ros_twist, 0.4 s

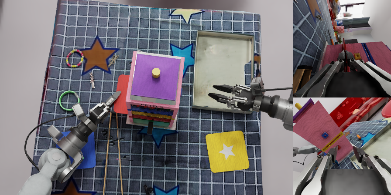R 448 -193 142, 29 92 -26, 71 -39 -58, 51. L 439 106 98, 77 -64 0, 0 -1 100, 4. Camera 137 3 1155, 27 1 -96, 4 -100 0

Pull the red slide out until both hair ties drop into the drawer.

right_twist: {linear: {x: -0.107, y: -0.017, z: 0.035}, angular: {x: 0.03, y: -0.05, z: -0.08}}
right_gripper: {position: 0.051}
left_twist: {linear: {x: 0.000, y: 0.000, z: 0.000}, angular: {x: 0.00, y: 0.00, z: 0.00}}
left_gripper: {position: 0.000}
